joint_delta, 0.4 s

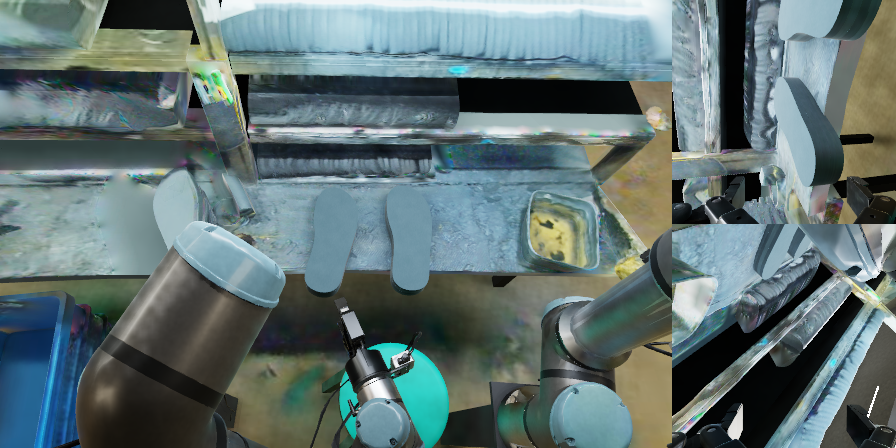R joints -11 -96 131 -36 -51 -132, 284 -513 267, 77 64 -2, -43 54 73, 88. L joints -21 -64 118 -73 -49 -257, 191 27 82, 87 42 -25, -22 -10 -97, 88. Camera -49 37 962, 45 1 -89, 7 -100 2

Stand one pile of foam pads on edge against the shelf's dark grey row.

L540669489531561373480
